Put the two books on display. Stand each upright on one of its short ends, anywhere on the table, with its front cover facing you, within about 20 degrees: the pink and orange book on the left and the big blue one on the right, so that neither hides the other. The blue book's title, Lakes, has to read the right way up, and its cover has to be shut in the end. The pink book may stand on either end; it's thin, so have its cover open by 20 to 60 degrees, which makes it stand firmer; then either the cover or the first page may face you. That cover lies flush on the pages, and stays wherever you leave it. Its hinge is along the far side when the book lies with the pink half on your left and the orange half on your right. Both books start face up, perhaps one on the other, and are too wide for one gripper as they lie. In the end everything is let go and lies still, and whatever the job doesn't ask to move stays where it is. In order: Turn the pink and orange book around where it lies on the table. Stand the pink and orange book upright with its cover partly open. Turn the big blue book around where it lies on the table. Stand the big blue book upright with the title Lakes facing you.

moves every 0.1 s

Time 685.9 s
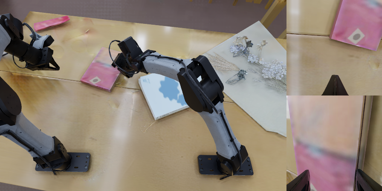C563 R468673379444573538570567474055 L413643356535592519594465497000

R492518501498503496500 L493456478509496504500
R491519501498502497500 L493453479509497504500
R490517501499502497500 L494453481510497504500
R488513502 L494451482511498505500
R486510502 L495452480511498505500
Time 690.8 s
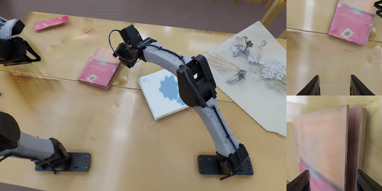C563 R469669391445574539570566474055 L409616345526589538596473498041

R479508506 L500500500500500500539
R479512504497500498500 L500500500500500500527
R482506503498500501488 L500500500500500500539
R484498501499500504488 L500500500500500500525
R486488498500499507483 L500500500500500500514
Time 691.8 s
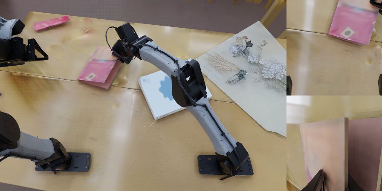C563 R464670396443571540567569473021 L409616345526589538596473498098

R481459502506499513489
R481461501505499512492
R485475499502499509500
R485477498502499508500
R487479498503499508495
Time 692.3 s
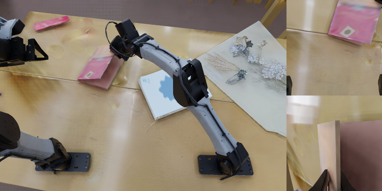C563 R462664397438566542562574475011 L409616345526589538596473498098

R488481498503499507495
R489483497503499506490
R493490495500499503493
R497497493
R498499493
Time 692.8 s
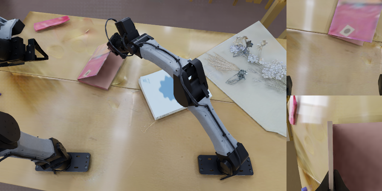C563 R459659398434560544557579478003 L409616345526589538596473498098

R498499493
R498499493
R498499493
R498499493
R498499493
R499499494
R499499494
R499500495
R498500496
R498500497
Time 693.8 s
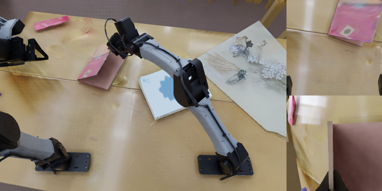C563 R460659398435561545558578478003 L409616345526589538596473498098

R498499497
R498499498
R498500498
R498500498
R498500498
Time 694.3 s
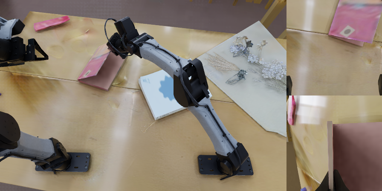C563 R460659398435561545558578477003 L409616345526589538596473498098

R498500498
R498500498
R498500498
R498501498
R498500498
R498500498
R496494498504499500498
R494487498507499500498
R487477495514498498498
R479466494521497497498
R471458493527494496498
R465452493533491496498
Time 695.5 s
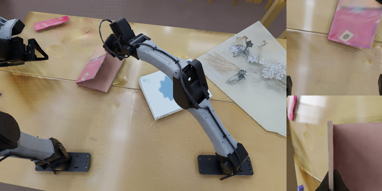C563 R456656393436562546562577484003 L409616345526589538596473498098

R464450494536489497498
R465449496538488498498
R469450497540488499498
R473451498541488501498
R478452499542489502498
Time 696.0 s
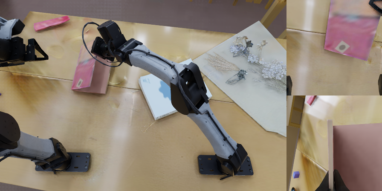C563 R445647384429552547565575514003 L409616345526589538596473498098

R482453500543490503498
R486455499544492504498
R489457497545494505498
R493461492546497505498
R496465487547500505498
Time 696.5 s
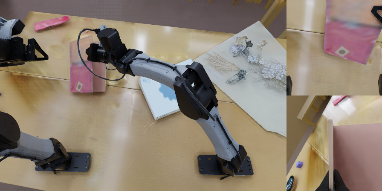C563 R441639375421535549558568545003 L409616345526589538596473498098

R498471481546503505498
R500476476544505505498
R501481484537507505498
R502487482535508505498
R504492478533508504498
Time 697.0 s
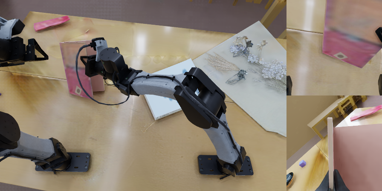C563 R440634362417513555553551567003 L409616345526589538596473498098

R506494478530509504498
R506498474529509503498
R507501472528510503498
R508503476525509503498
R508506474524509502498
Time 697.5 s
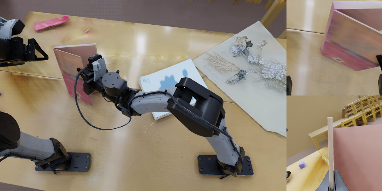C563 R440633348419496558554532578003 L409616345526589538596473498098

R507510471524508502498
R507510480520508503498
R506513481520507502498
R505515481520506502498
R506516483519506502498
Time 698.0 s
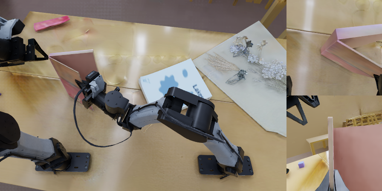C563 R439635337420484558556516581003 L409616345526589538596473498098

R506515486517506502498
R507512495512506502498
R509510501508506502498
R510509506505506502527
R510508508503506502527
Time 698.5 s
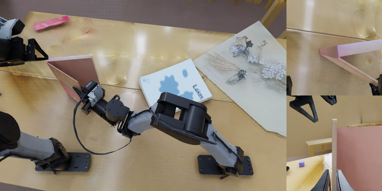C563 R438637331420478555555506583019 L409616345526589538596473498098

R510508508503506503519
R512508511502507503500
R512505512502507504500
R512496511502506505500
R518485500499504502515
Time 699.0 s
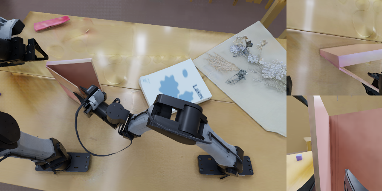C563 R439643331420481557557503582032 L409616345526589538596473498098

R523482490497502498515
R523480487496501495508
R518467487496501498500
R512467486496500499500
R510477485496500497500
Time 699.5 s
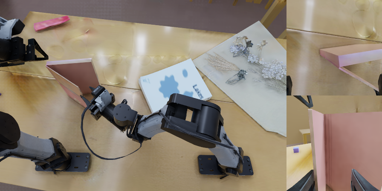C563 R447641328420490560560500580043 L409616345526589538596473498098

R509486487495499497500
R508489490495499497500
R507487491496499498500
R507484491496500499500
R507482490496500500500
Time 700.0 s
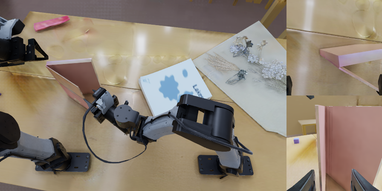C563 R451642325420499560560498580043 L409616345526589538596473498098

R506482490496499501500
R504483493497499502500
R502484495498499503500
R501484496498499504500
R501483496499499504500
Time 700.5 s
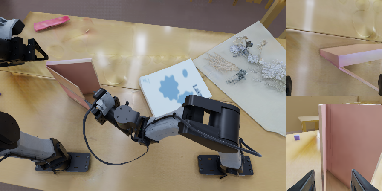C563 R452642324420503560560498580043 L409616345526589538596473498098

R501482496499499505500
R501482496499499505500
R500483496499499505500
R500487497499500504500
R499495499
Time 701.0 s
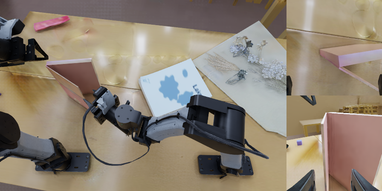C563 R452637323420500560560501580043 L409616345526589538596473498098

R499500500
hold
hold
R504500501499501500500
R508499501498503501500
R520497500494506502505
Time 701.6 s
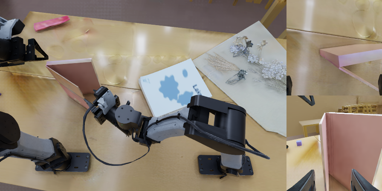C563 R453638323421500561561503579044 L409616345526589538596473498098

R530495500491509504505
R539491500488512506506 L505499497
R544490501486514508500 L509498495501501500500
R535495502488512506500 L509498494
R536498503487513505505 L519495489503502499500
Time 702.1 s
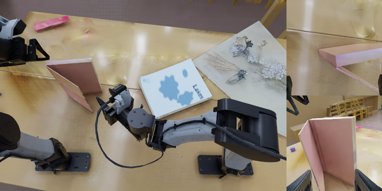C563 R467632322429502571570519569052 L410616345526589538596473497098

R539501503486514505505 L527492484504502499500
R535504502488512503500 L526491484504502499500
R534502502488511503500 L530489483504502498500
R533504502488511503500 L533491482503502498500
R536506501487512502500 L539493480503503497500
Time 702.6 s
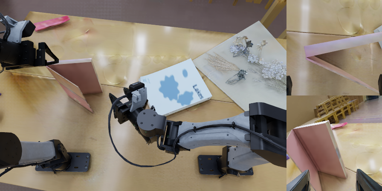C563 R480629323439508579576534555055 L422613339530587540595472489098

R538506500487512502508 L541493480503503498500
R538506500487512502508 L540494482502502498500
R539508501487513501505 L538497485501501498500
R539511501486513501505 L537503490499501499500
R539513502486513500500 L536507493498500499500
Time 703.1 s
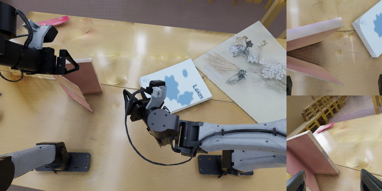C563 R494625322450515585579548538066 L442610332538584538592469478098

R539515502486512500500 L536508496498500500500
R539520504486512499500 L535509499497500500500
R540523506486513499500 L535510502497500500500
R541525508486513499500 L535512504497500500500
R532523507490510497500 L523512506497498501500
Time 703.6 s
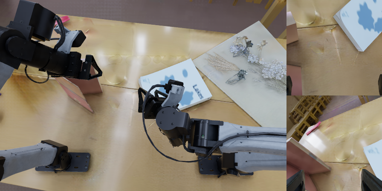C563 R506627323459526587579558520067 L459613329543585529589465470098

R533525509490510498508 L524513507497499501500
R534528510489511499508 L527513508497500500500
R539530512488512500500 L535515508497502500500
R540529512487512501500 L537518511497504500500
R540530511486511501500 L536520516497504499500
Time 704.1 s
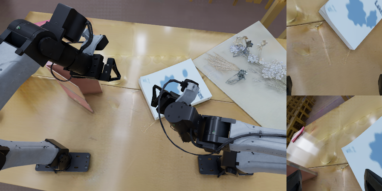C563 R520633327471535589578563501074 L473619330545587520586462467098

R537530510486510501500 L532519518498503499500
R536532508486509501508 L531521521498504498500
R535532508485509502508 L530521524499506497500
R535531507485509502505 L529521526499507496500
R534530507485509502505 L528522528499508496500
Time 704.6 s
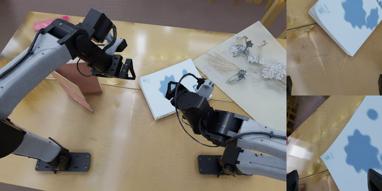C563 R534640332481546587571567480083 L484630338546588509584459465098

R534530506485508502500 L527521529500509495500
R534531506485508502500 L526522530501509495500
R523525503488504501500 L519514522502507495500
R522525502488504501500 L518515523501507496500
R524525503488505502500 L519515525501508496500
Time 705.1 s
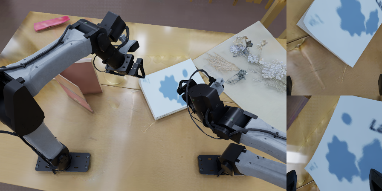C563 R546647336489556582564567463086 L492639346550586502579455459098

R531527505487507502500 L522522530500509496500
R523523503489505501500 L515520522500507497500
R522522502488504502508 L514520521499507497500
R523524503488504503508 L516518522499508496500
R528526504487505503500 L519519526499508496500
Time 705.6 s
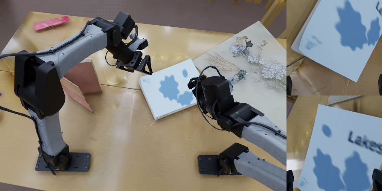C563 R557652339495564577554566448094 L500648356553584495573451453098

R521524502488503501500 L513520518498507498500
R515522500489501501500 L509518512498506499500
R513520500490500500500 L507512510498505499500
R513517501491500500500 L507510510498505498500
R512515501492500500500 L505512508497504499500
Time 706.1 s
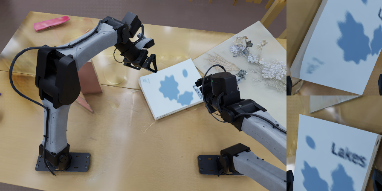C563 R564658341498571570547563438094 L505654363555583491569448449098

R509512500493499500500 L502513504497504500500
R506509500494499499500 L500510502497503500500
R506508501495499499500 L500508502497503500500
R506507501495499499500 L500508503497502500500
R508506503496500500500 L501509504497502500500
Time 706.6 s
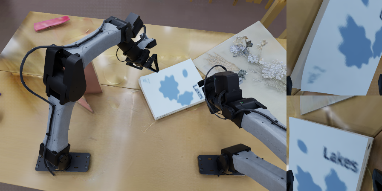C563 R567661341498575567545560434094 L507656365556582488567447448098

R508505503496500500500 L500511503497502501500
R505504503497499499500 L499509501497502501500
R502501502498498499500 L497506499
R500500502498498499500 L496504498
R501499502 L496504498
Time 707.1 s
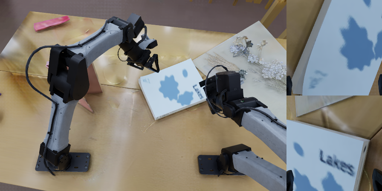C563 R568662341498576565544559432094 L508658366556582486566446448098

R501499503 L497504499
R501499503 L497504499
R501499502 L497504499
L497503499
L499502499
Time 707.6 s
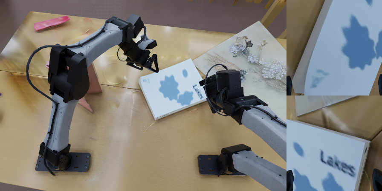C563 R569662341498577564545558432094 L507659366555582486566446448098

hold
hold
hold
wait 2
R499507502 L501509499
R499514503 L501519498
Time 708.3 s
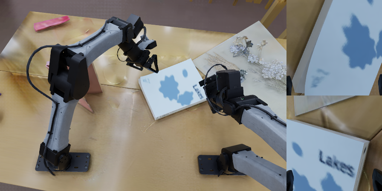C563 R569662341498577563545557432094 L507660365555582485566446448098

R498523506 L500533496
R497530506 L501542495
R495527508 L505533494
R494518512 L508522493503499499500
R493503518506500501500 L510511490502499498500
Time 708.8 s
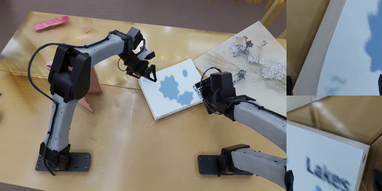C563 R568671344499579561546555430094 L506673362554582482567445450098

R492495519508500502500 L510503486500499499500
R490487521510499503500 L508496484498499499500
R489480523512499503500 L507495480496500499500
R489481527511494503500 L505495474496496499500
R488479535512489503500 L504495470496491498500
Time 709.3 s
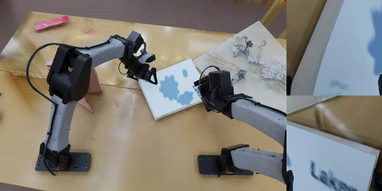C563 R567672347498578562547556432094 L507675360555582485568445450098

R487479543513483503500 L503494465496486498500
R484477548514478504500 L503494462495483498500
R479477549514475504500 L505493463495482498500
R476475549514473504500 L506492465496482497500
R473475548514472504500 L508492469498482496500
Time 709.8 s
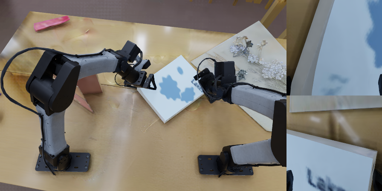C563 R568673358487580559559554440095 L505675351558582497575445463098

R470475546514472505500 L510490470499482495500
R467476543513472505500 L512489473501482494500
R465479539512472505500 L513489475502483494500
R464482535510472506500 L515487478503483493500
R463485531508472506500 L516486481505483492500
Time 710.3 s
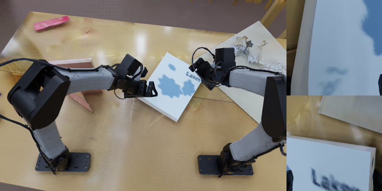C563 R564671371473578557572556459095 L506675342558581511581446477098

R462486528507472506500 L518484482506484491500
R460488525506472507500 L519483483506484490500
R459490521505473507500 L520482486507484490500
R458492518504473507500 L521480488507484489500
R456494515503473507500 L522479490508485489500
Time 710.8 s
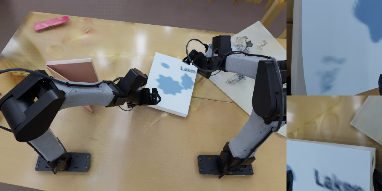C563 R557670382460576551580556478095 L509675335556579526583446487098

R454495513502473507500 L523478490509485488500
R451496510501473507500 L524477492509484488500
R450498506500472506500 L524476494509483487500
R449499503499472507500 L524475497508482487500
R448500500499473507500 L524475500507481487500
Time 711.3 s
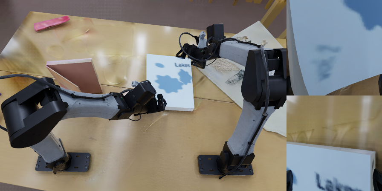C563 R550669391450577541583556497095 L514674330552576539583445496098

R455500494498478508500 L519476504506484488500
R461501489498483508500 L516477508506487488500
R478504486496488506500 L502482510505490492500
R491506486495492505500 L491486510505492495500
R499505485495495504500 L482484520505493497500
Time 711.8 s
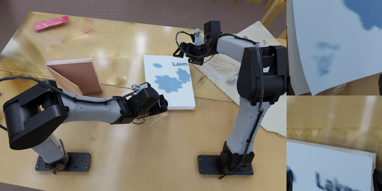C563 R547669392447577536583555506095 L515674329549575544582443504098

R507505484494499504500 L474481530506493499500
R507505484494501503500 L475475541506494499500
R507503483495502503500 L480473543506497499500
R504502483496502502500 L488472541506500499500
R500497485497502502500 L495473543506501498500
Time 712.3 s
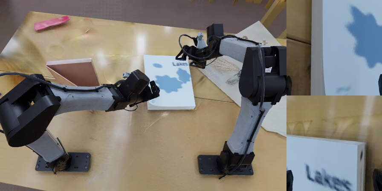C563 R550672389447578533583556502095 L507668344547574549582443508098

R498492490 L497479544506502499500
R497491493 L497487545505502500500
R497493493 L497495530503502501500
R497495492 L497495530503501501500
R497495492 L498492533504501501500
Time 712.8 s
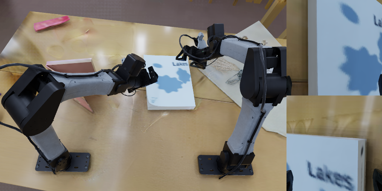C563 R550671388447578533583556502095 L506666358548573550582443505098

R497495494 L499490544505501500500
R498496497 L496491535505500500500
R498499499 L496492533504500500500
R498501499 L497493531503501501500
R499501499 L499491535504501500500
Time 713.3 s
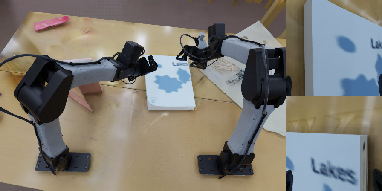C563 R550670387446577533582557501095 L505664373548571551582442504098

L496492533504500500500
L496494522503500501500
L499494518503500501500
L499494516503500500500
L498494517503499500500
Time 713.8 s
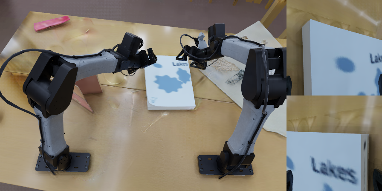C563 R550670387446577533582557501095 L505664380549571551582442502098

L497494516503499500500
L497494515503499500500
L498493514504499500500
L498494514504499500500
L498494514504498500500
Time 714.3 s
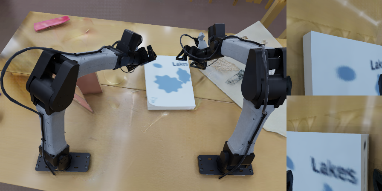C563 R550670387446577533582557501095 L504664384549571551582442502098

L498494512503498500500
L498494509503498500500
L498493507503498500500
L498494506503499500500
L498494506503499500500
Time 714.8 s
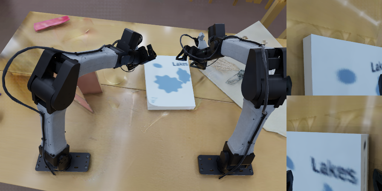C563 R550670387446577533582557501095 L504664385549571551582442502098

L498493507504498500500
L498494506503498500500
L499494506503498500500
L499494505503499500500
L499495505503499500500
L499497503
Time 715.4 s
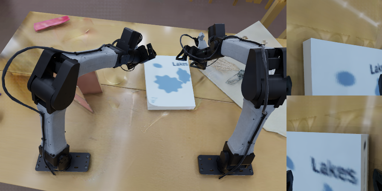C563 R550670387446577533582557501095 L504663386548570552582442502098

L500497502
L500498501
hold
hold
hold
R502504506 L505512505
